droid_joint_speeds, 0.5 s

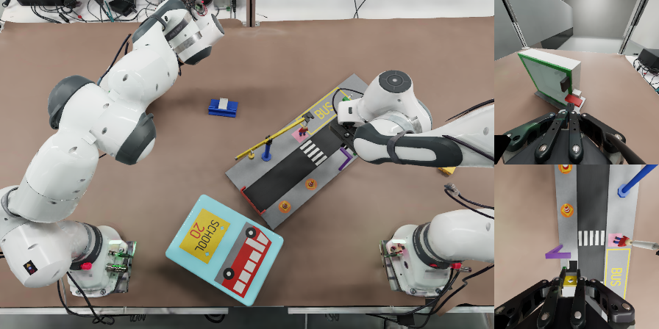R joints 2 -14 32 -157 7 147 -102, 336 -323 137, 4 -5 -100, 77 64 0, 24. L joints -52 52 31 -79 20 93 -131, 592 396 144, -13 82 -56, 99 16 0, 0. Camera -80 21 1045, 34 1 -94, 0 -100 -1

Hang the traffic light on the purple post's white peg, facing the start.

[-0.02, 0.07, 0.03, -0.01, -0.06, 0.07, 0.06, 1.00, 0.00, 0.00, 0.00, 0.00, 0.00, 0.00, 0.00, 1.00]
